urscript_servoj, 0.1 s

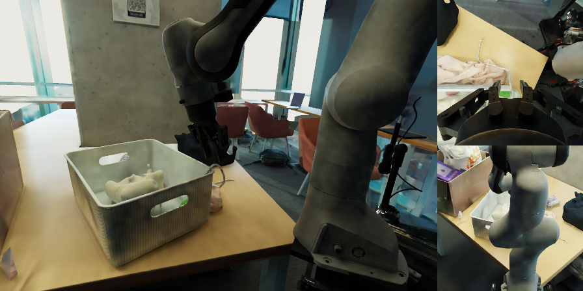R joints 7 -18 -1 -160 -16 127 79, 311 -7 200, -20 -24 -95, -95 30 12, 45. Camera 17 513 415, 45 -84 -30, -87 -49 5
servoj([0.1174, -0.3208, -0.0097, -2.7941, -0.2786, 2.2240, 1.3749])
rq_move(120)

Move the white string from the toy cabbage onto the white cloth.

servoj([0.1057, -0.2862, -0.0142, -2.8083, -0.2971, 2.2763, 1.3801])
